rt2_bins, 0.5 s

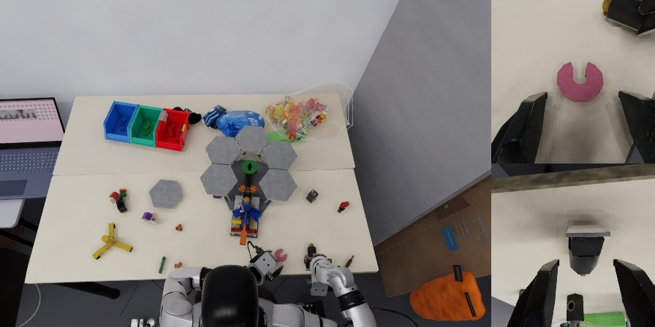R 190 -263 44, 43 -3 -90, 6 100 0, 43. L 191 -137 19, 51 -69 -51, -80 -60 1, 56. Camera -16 -21 1102, 47 -2 -88, -1 -100 1

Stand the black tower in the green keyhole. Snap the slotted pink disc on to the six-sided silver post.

0 132 127 118 126 127 129 122 134 121 122 128 128 128 77
